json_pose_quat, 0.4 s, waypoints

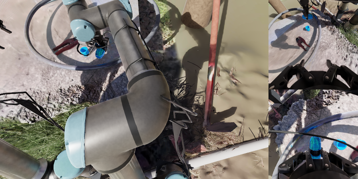R 573 244 436, 8 -1 -100, 11 99 -1, 40. L 471 681 561, 14 -32 -94, -99 -2 -14, 88. Camera 100 -105 1033, 39 18 -90, 20 -97 -11
{"right": {"position": [0.573, 0.244, 0.436], "rotation": [0.039, 0.055, 0.998, -0.005], "gripper": 0.040}, "left": {"position": [0.471, 0.681, 0.561], "rotation": [0.062, 0.696, -0.696, 0.165], "gripper": 0.088}}

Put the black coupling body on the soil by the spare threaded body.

{"right": {"position": [0.571, 0.243, 0.465], "rotation": [0.041, 0.056, 0.998, -0.003], "gripper": 0.000}}
